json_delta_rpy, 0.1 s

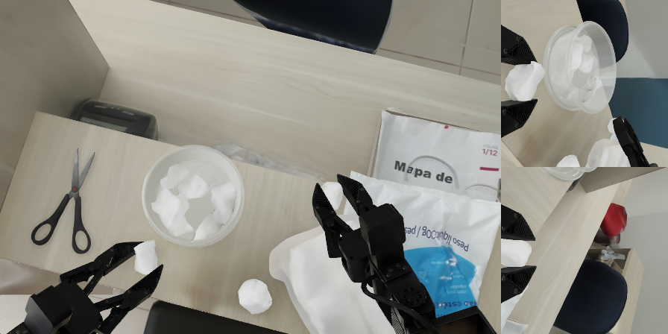R 384 -76 30, 66 47 -59, 59 -81 1, 31. L 207 174 21, 71 -49 -50, -57 -82 0, 41. Camera 199 7 898, 21 5 -98, 24 -97 0

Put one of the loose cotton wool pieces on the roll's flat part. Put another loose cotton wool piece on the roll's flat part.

{"right": {"position": {"x": -0.1, "y": -0.2, "z": 5.8}, "grip": 0.12}, "left": {"position": {"x": -0.1, "y": 0.0, "z": 7.0}, "grip": 0.12}}
